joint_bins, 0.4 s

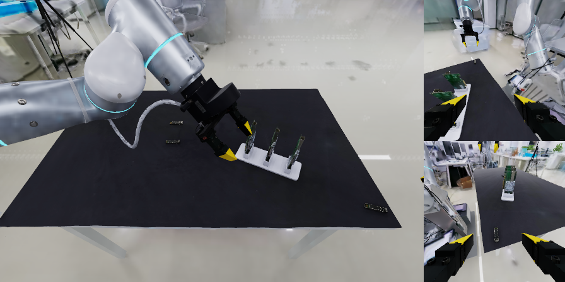R joints 98 -27 -140 122 24 20 -127, 387 -532 128, 22 67 -71, 95 -31 0, 84. L joints 14 -47 -32 95 22 23 84, 504 -51 226, -38 -60 -71, -84 54 0, 84. Camera 195 18 590, 66 -1 -75, -4 -100 -3

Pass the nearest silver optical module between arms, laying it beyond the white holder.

done
